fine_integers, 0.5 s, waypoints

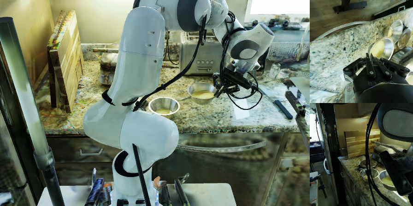R 476 -347 105, 17 37 -91, 29 86 41, 10. Camera -580 -50 804, 82 -2 -57, -3 -100 0
47602,-34697,10545,4961,29338,6165,958

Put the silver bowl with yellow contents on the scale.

47146,-34457,12459,5185,29614,6286,0
